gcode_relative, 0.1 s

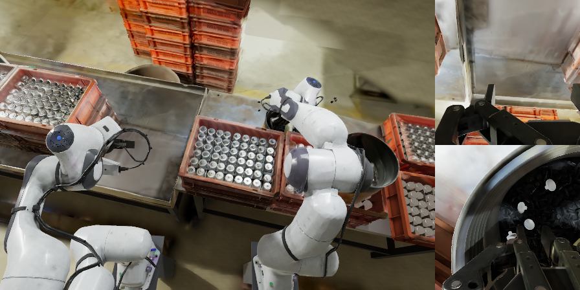R 618 -314 165, 1 23 -97, 36 -91 -21, 24. L 347 352 388, 46 -1 -89, 1 100 -1, 88. Camera -84 -37 1192, 49 1 -87, 6 -100 1

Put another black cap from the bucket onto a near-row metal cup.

T1 G91 G1 X-0.1 Y0.3 Z-1.6 A0.0 B0.0 C0.0 S24.0
